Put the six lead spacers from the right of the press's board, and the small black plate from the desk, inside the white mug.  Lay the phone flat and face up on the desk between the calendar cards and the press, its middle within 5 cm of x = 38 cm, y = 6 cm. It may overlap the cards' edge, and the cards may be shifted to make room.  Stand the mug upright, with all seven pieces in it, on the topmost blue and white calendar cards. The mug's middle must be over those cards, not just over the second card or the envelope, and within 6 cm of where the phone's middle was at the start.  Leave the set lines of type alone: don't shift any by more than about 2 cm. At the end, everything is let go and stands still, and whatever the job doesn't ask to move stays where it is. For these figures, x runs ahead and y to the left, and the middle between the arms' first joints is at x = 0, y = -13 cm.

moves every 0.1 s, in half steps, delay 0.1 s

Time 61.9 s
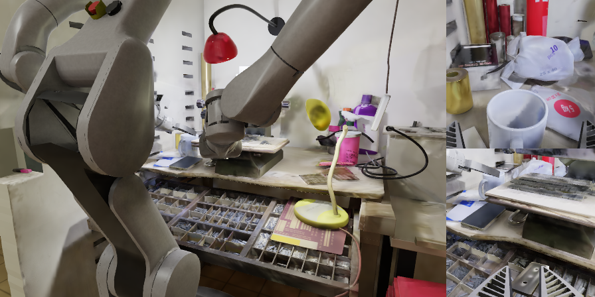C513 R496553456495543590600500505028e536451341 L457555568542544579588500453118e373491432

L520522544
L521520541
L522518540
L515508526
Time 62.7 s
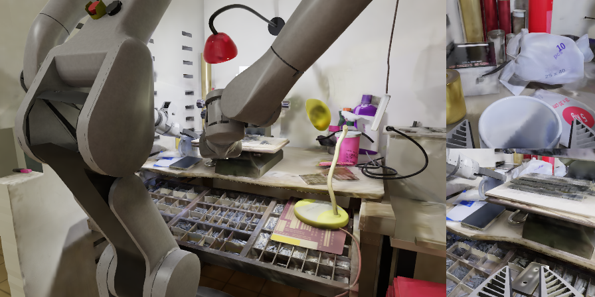C513 R496553456495543590600500505028e536451341 L461561578543543579588500453091e378498442

L499500503500500500460
L501500502500500500460
L498500501500500500460
L498500501
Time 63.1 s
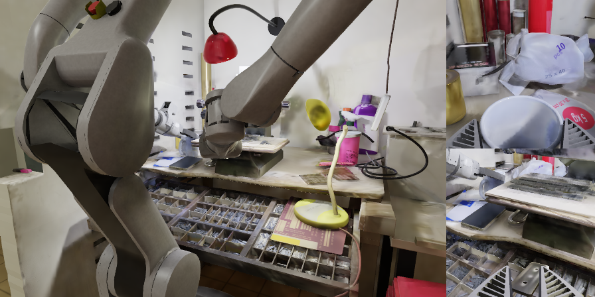C513 R496553456495543590600500505028e536451341 L462561579543543579588500453083e378498442

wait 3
L496476493
L495450485
L493446454504502500490
L488460428506502504490
L487476411506502504490
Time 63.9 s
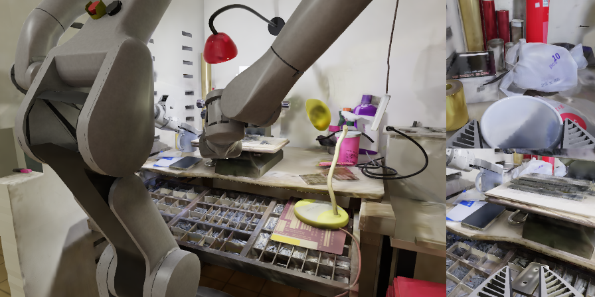C513 R496553456495543590600500505028e536451341 L460553573543542580588501452083e375494437

L486480404508504503490
L487484397512506505490
L488484394513508509490
L490488391518512513490
